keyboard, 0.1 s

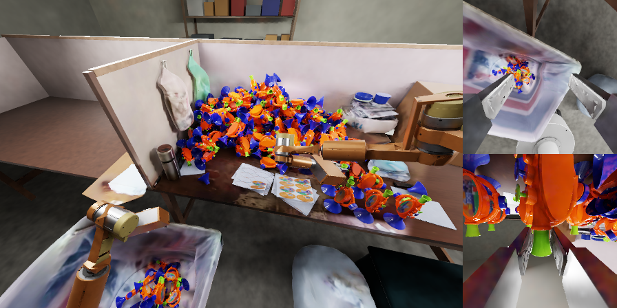R 439 454 436, 94 30 14, -15 2 99, 18. L -289 606 268, 4 96 29, 96 -12 25, 59. Base. Camera 600, 0 66 76, 100 0 0

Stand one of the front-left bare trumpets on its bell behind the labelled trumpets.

R> f1 z24 L> x1
